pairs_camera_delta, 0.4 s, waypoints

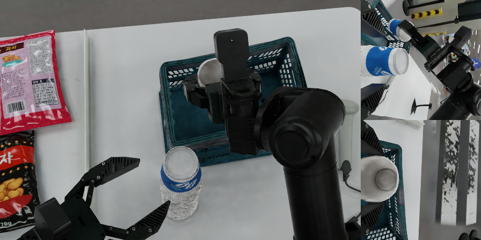R 69 -84 1013, -11 -36 93, 99 -15 6, 79. L -41 101 865, 78 -44 44, 59 76 -28, 80. Camera 1170, 0 -35 -94

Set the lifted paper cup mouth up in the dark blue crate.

R: position x=-1 y=+8 z=+16 rotation rx=-2.2 ry=+0.2 rz=-0.1 grip=-3 | L: position x=+0 y=+0 z=-1 rotation rx=+0.1 ry=+0.0 rz=-0.1 grip=+1
